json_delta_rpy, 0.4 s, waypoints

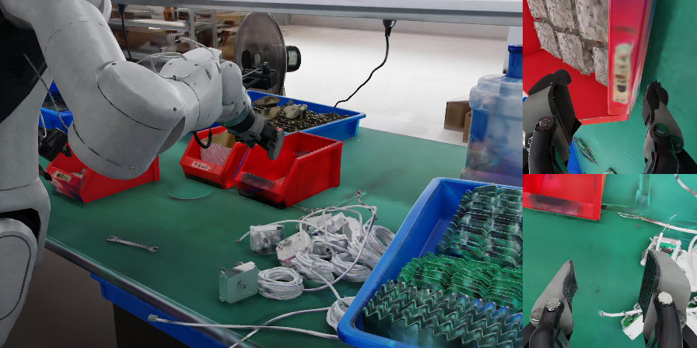R 382 -319 191, 76 11 -64, 14 -99 0, 56. L 208 185 86, 67 -6 -74, -74 -1 -67, 59. Camera -477 -1029 525, 72 61 -33, 64 -77 0

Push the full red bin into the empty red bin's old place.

{"right": {"position": {"x": 0.0, "y": 0.1, "z": 0.0}, "rotation": {"roll": 0.0, "pitch": 0.1, "yaw": -0.1}}, "left": {"position": {"x": 19.9, "y": -5.7, "z": -45.8}, "rotation": {"roll": 0.3, "pitch": 19.6, "yaw": -0.3}, "grip": 0.50}}
